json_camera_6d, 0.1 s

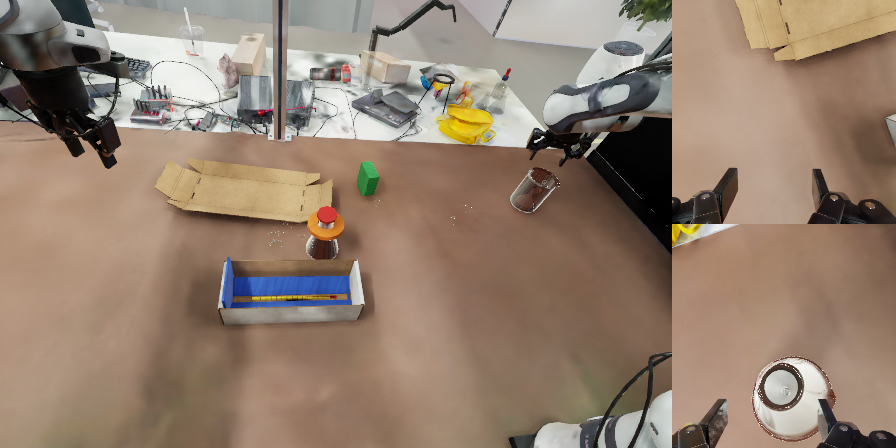R 614 -188 968, 11 47 87, 92 28 -27, 75. L -439 -122 600, -13 64 76, 94 32 -11, 64. Camera 717, 13 -63 -76
{"right": {"position": [0.614, -0.188, 0.968], "rotation": [0.379, -0.834, 0.401, 0.919, 0.285, -0.274], "gripper": 0.075}, "left": {"position": [-0.439, -0.122, 0.600], "rotation": [0.316, -0.699, 0.641, 0.939, 0.325, -0.109], "gripper": 0.064}}

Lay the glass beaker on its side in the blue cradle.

{"right": {"position": [0.608, -0.174, 0.964], "rotation": [0.460, -0.857, 0.231, 0.842, 0.339, -0.420], "gripper": 0.088}, "left": {"position": [-0.439, -0.122, 0.600], "rotation": [0.317, -0.699, 0.641, 0.939, 0.326, -0.109], "gripper": 0.065}}
